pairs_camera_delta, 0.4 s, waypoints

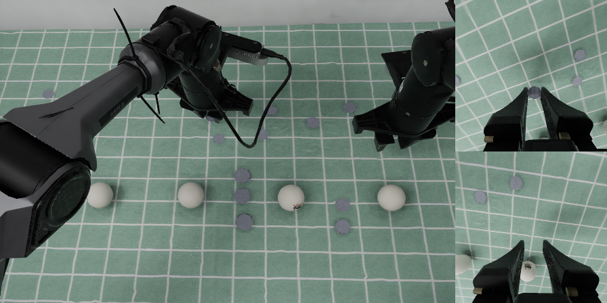R 250 -17 716, 4 42 91, 99 -12 1, 32. L -26 -64 771, 9 34 94, 93 32 -20, 21. Camera 689, -4 -47 -88

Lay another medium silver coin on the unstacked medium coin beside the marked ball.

R: position x=+49 y=-57 z=+21 rotation rx=+0.1 ry=+2.4 rz=+5.6 grip=+1 | L: position x=+134 y=+76 z=-75 rotation rx=+1.9 ry=+6.2 rz=+10.1 grip=-11
